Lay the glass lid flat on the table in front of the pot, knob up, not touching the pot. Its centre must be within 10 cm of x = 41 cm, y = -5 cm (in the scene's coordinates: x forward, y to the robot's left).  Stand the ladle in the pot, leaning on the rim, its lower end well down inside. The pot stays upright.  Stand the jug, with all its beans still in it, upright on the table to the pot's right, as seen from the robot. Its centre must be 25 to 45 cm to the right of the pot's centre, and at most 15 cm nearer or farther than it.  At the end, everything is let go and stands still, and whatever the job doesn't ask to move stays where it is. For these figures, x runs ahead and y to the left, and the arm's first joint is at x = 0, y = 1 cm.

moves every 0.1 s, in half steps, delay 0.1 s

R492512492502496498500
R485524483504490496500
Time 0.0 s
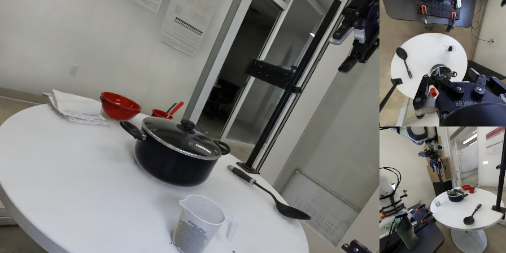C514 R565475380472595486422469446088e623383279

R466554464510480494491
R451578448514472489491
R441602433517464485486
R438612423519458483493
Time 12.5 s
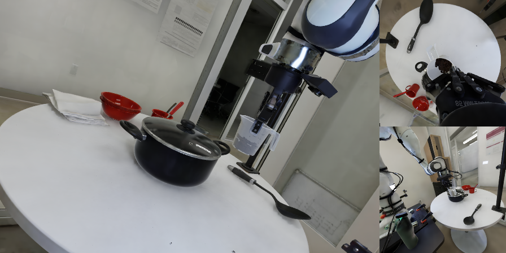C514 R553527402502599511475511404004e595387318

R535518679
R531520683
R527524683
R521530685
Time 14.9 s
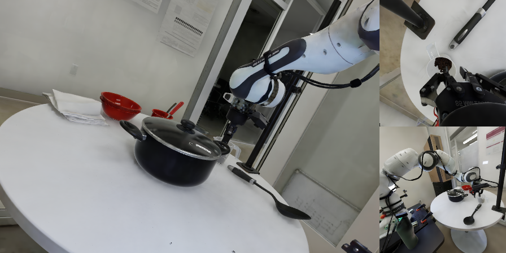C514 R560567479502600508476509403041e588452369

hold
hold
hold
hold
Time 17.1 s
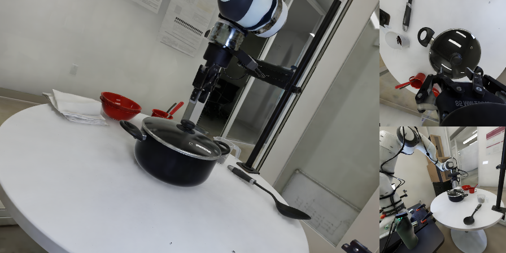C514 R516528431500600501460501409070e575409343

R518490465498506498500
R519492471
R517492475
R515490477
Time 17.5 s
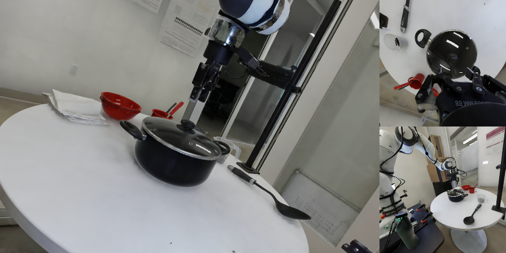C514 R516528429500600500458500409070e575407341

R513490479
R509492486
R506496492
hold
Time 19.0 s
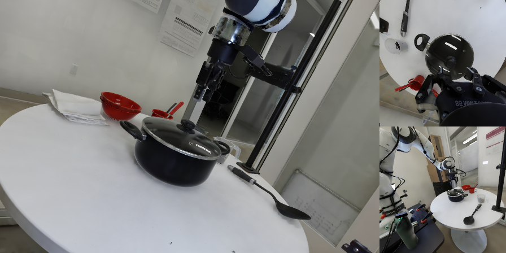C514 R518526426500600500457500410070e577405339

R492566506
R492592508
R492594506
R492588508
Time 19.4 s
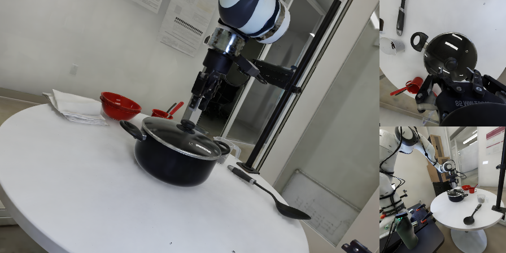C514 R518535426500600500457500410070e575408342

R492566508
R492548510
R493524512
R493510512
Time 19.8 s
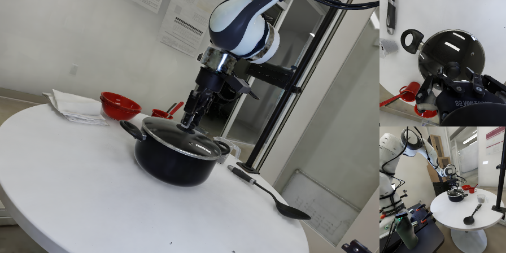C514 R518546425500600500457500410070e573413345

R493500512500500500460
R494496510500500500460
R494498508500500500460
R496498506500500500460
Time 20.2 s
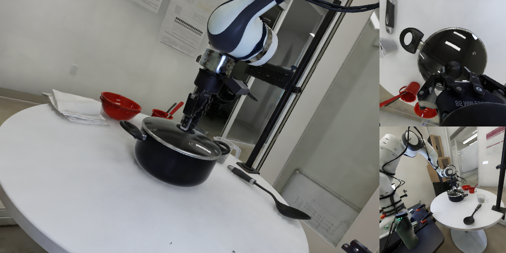C514 R517547426500600500457500410058e572414346

R496500506500500500460
R496500504498500500460
R496488502498500500460
R498476502498500500460
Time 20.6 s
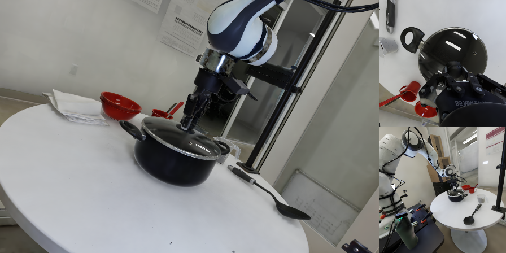C514 R517547427500600500457500410046e572414346

R498450502
R498426500
R498416500
R502412496
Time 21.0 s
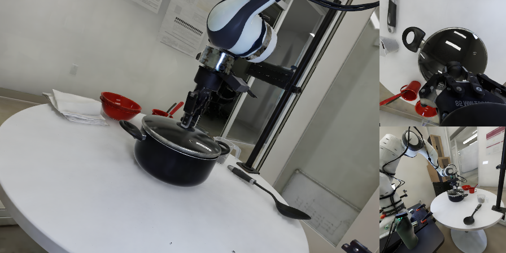C514 R516545428500600500457500410046e572414346

R504426492
R505444488
R505460488
R507468486
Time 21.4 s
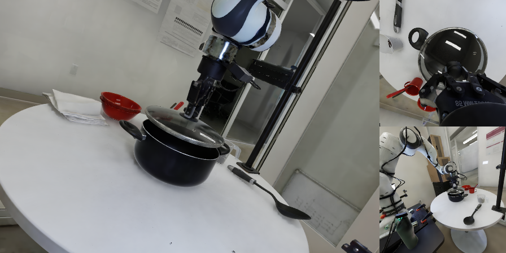C514 R516538429500600500457500410046e573412344

R507470486
R505470486
R505472488
R505476488
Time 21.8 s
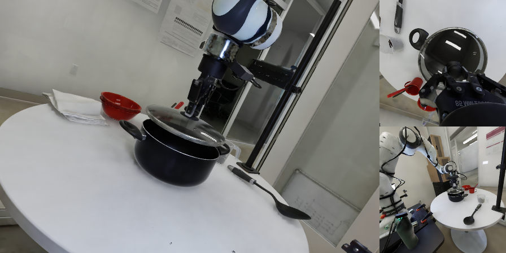C514 R516537428500600500457500410046e574411344

R505486488
R504496490
R502502494
R500506500
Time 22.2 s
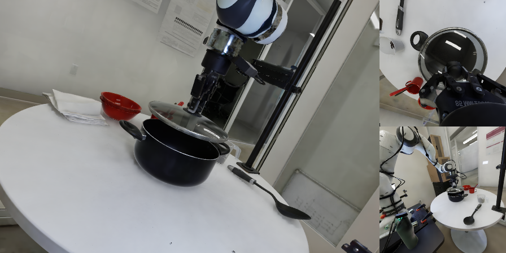C514 R517534427500600499456500410046e575409342

R498506504
R496504506
R496502506
R496502508
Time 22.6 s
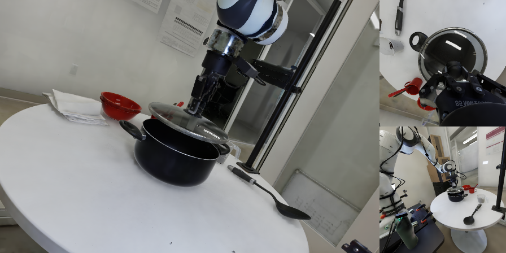C514 R517534426500600499457499410046e575408342

R496502508
R496502508
R496502508
R496502506
R496502506
R498504504
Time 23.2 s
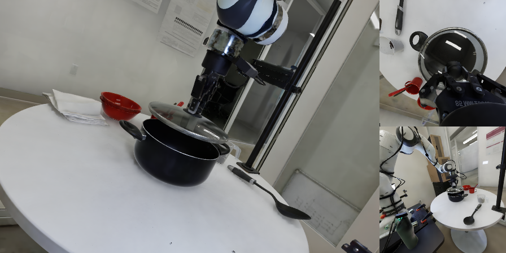C514 R517534426500600499457499410046e575408342

R498504504
R498504504
R512504491
R523502479500502498490
R556502449500506498490
R584500420500508500490
R615494388500512500490
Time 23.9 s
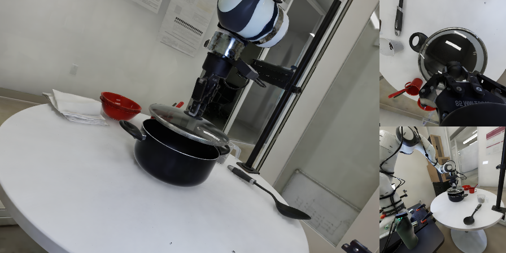C514 R519536425500600500456500410046e576407341

R634484365500514500490
R645476351500514500490
R649472345500514500490
R649472341502516500490
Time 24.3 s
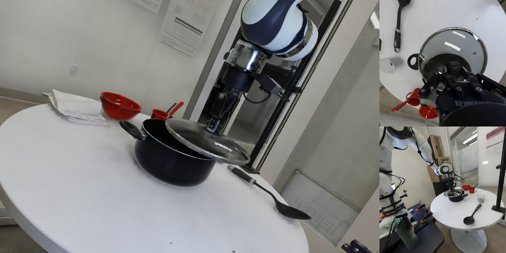C514 R533538414500600499452499412046e581400335

R647474341502516500490
R641476345502516500490
R635478349502516502490
R610502375502514502490
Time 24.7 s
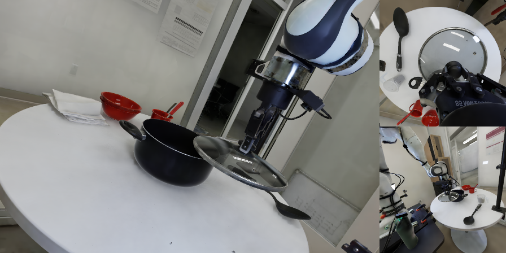C514 R555538393501600499446499416046e591390323

R587526398504512502490
R555574431504508502490
R530614457
R515640475
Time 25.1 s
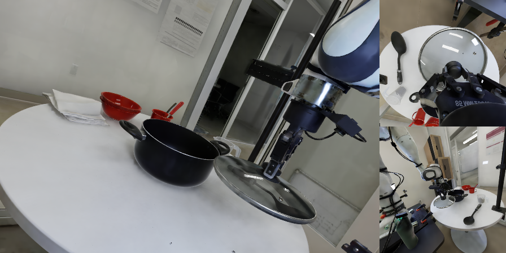C514 R567543380500600500441500419046e594388319

R507658488
R502640492
R498614500
R494582504
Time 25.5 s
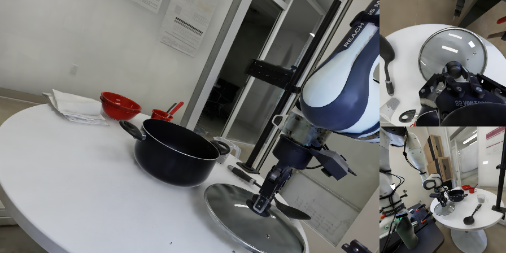C514 R569563377501600501441501420046e586398335

R492556504
R492530502
R494512498
R496502496498498502534
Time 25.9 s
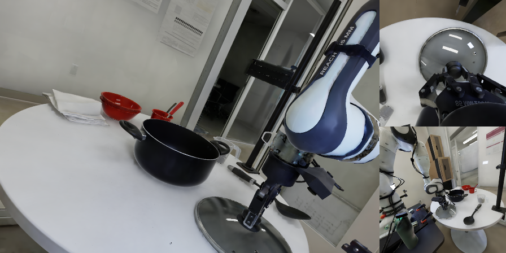C514 R568572379501600501441501419046e582406344

R498500492498500502534
R498500492498500502534
R502502490498500500526
R504502490498500500517
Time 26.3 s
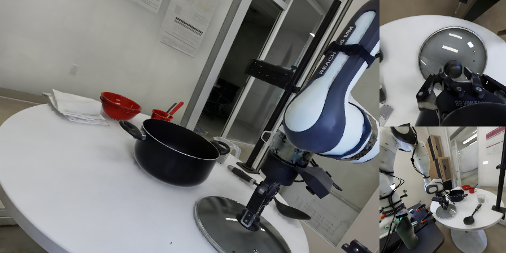C514 R568572379500600501441501419068e583406344

R504502490498500500507
R504502490
R504502492
R504500494
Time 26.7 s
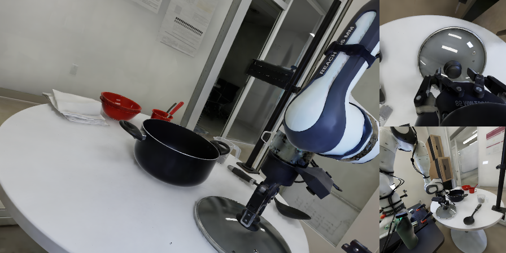C514 R568572379500600500441500419080e583406344

R502500496
hold
hold
hold
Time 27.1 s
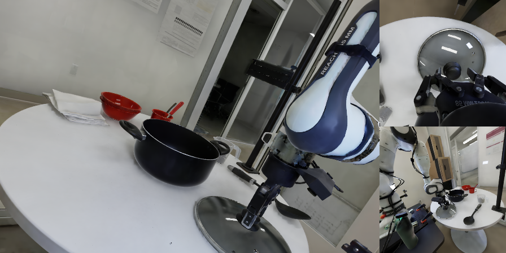C514 R568572378500600500441500419080e584406344

hold
R500480500
R500462500
R505442518
R512426533500502500500
R526434575500508498495
R537450612498512498495
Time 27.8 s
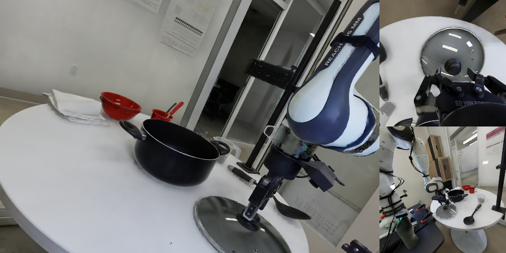C514 R568567381499600501440500420080e586403342

R547468646498514498492
R550482668498514498495
R551494678498516498492
R547504680498516498500
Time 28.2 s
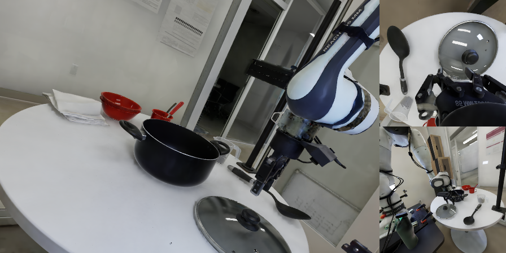C514 R574560400499600501434500424070e591401342

R545512680496516498492
R543516682496516498500
R541518684496516498492
R541518686496516498500
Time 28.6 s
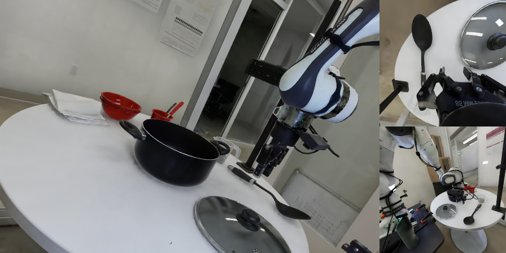C514 R582558425499600501428500431061e595407349

R539520680496514498492
R536520674496514498500
R529522643498512496500
R519522613498510496500
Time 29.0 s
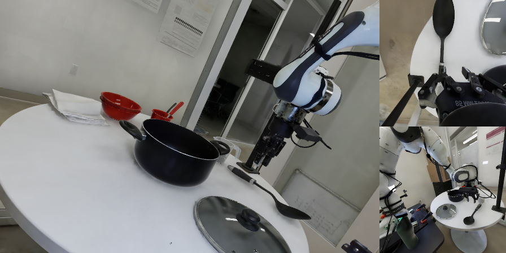C514 R588558448499600501423499436053e597417358

R507522572498506496500
R500520542498504496500
R497516524
R497512514496504496500
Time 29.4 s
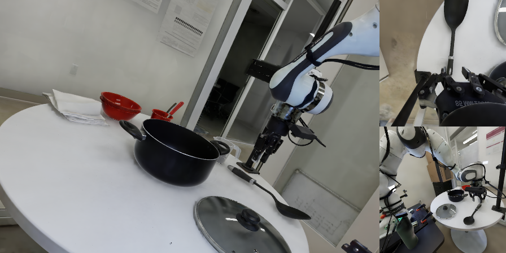C514 R590559459499600501422500437053e597425362

R498510510496504496500
R498510508496504496500
R500508506
R500508504
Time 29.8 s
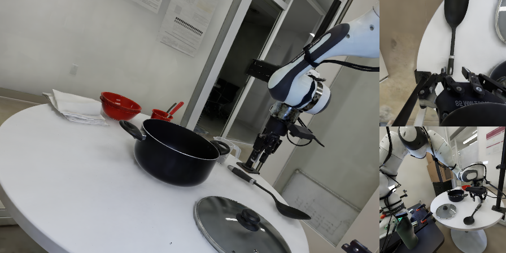C514 R590560460499600500421499438053e597426363

R498504502
hold
hold
hold
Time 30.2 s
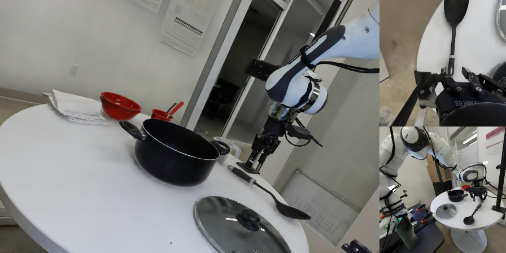C514 R590561460500600499421500439053e596428364

R504498498
hold
hold
hold
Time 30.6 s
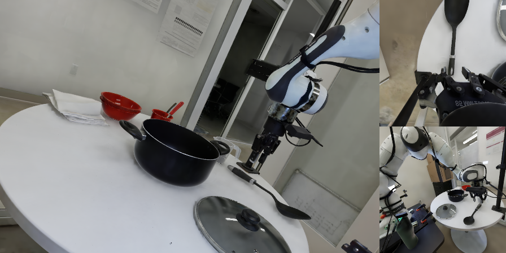C514 R590561460501600499421500439053e596428364

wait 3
R498514496
R496530496
R494564494
R492594496
R490600504
R489596513506498502500
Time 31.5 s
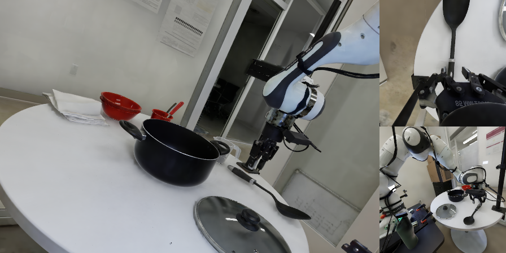C514 R590568458501600497421499439053e596432365

R489578519506498504500
R489560521506500504500
R491536522506500504500
R491520522506500504500
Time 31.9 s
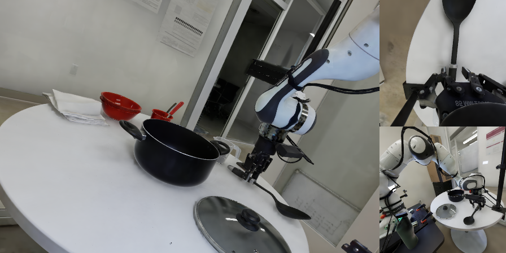C514 R590579457502600497421500438053e595439368

R491510520506500504460
R491506518506500504460
R491506516506500504460
R493508514504500504460
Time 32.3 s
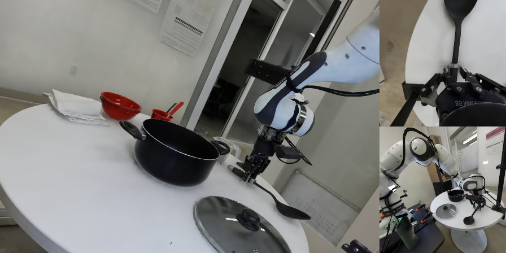C514 R590580458502600498422500438036e595441368

R492508510504500504470
R494508508502500504475
R496492504502500504475
R498474502500500502475
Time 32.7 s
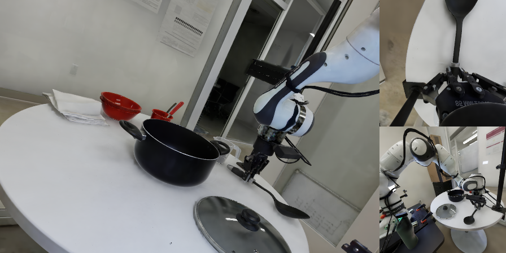C514 R589580459501600499421500439026e595441368

R498434500
R498394498
R500358494
R503336482
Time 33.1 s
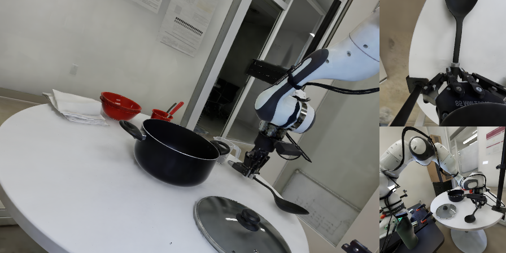C514 R589577462500600501421501439026e596440368

R506354468494498498490
R510380457494498496490
R512422453492498496490
R514456453492498494490
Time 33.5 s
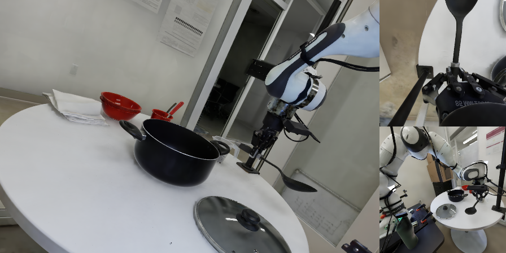C514 R587556465498600503421500439026e596428364

R514476455492498494490
R514482459492496494490
R512480463494496494490
R512478467494496494490
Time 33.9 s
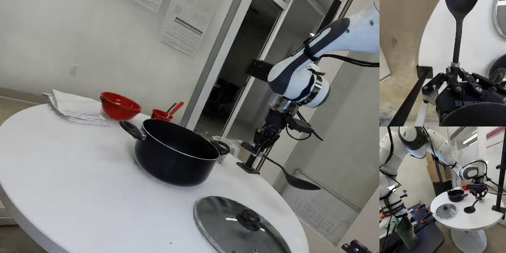C514 R588555463498600502421500439026e597425362

R511478471496498494490
R507482478
R505488486
R504496494
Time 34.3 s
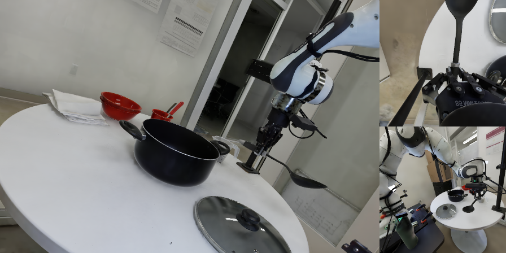C514 R589552460500600500421500438026e596423361

hold
R502506504
R500506506
R498506506
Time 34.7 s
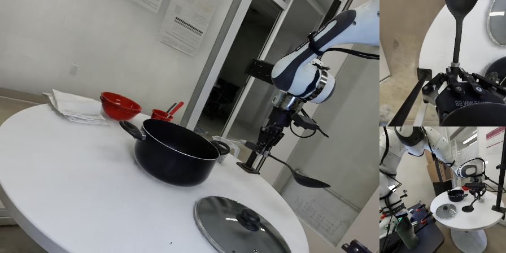C514 R589551459500600500422500438026e596421360

R498504508
R498504508
R498504508
R498504508
R498504508
R486502509502508502490
R472498509502514502490
R443490513504528502490
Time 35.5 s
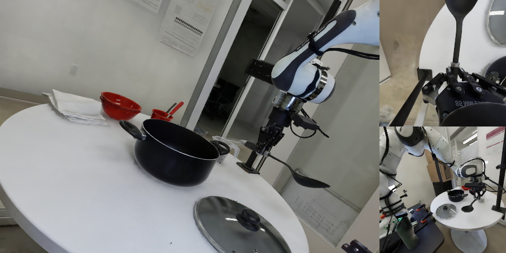C514 R589551459501600500420500440026e595421360

R417484516506538502490
R393476517508550502490
R381472518510558502490
R377470518510562504490
